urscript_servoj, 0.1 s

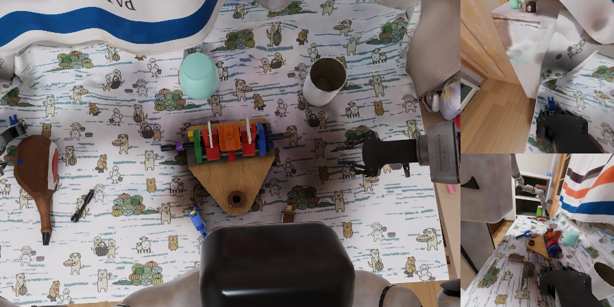R joints 6 87 -81 -71 -78 -97 -287, 257 -211 149, 10 83 -55, 99 -2 14, 22. L joints -9 -87 88 63 132 50 -183, 394 517 20, 48 14 -87, 28 -96 0, 27. Camera 109 28 964, 20 -1 -98, -7 -100 0
servoj([0.1063, 1.5159, -1.4097, -1.2456, -1.3544, -1.6908, -5.0154]) # right
rq_move(167) # right
servoj([-0.1600, -1.5098, 1.5367, 1.0952, 2.2966, 0.8700, -3.1896]) # left
rq_move(146) # left

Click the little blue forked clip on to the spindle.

rq_move(169) # right
servoj([-0.1746, -1.5175, 1.5395, 1.0662, 2.2946, 0.8551, -3.1781]) # left
rq_move(160) # left
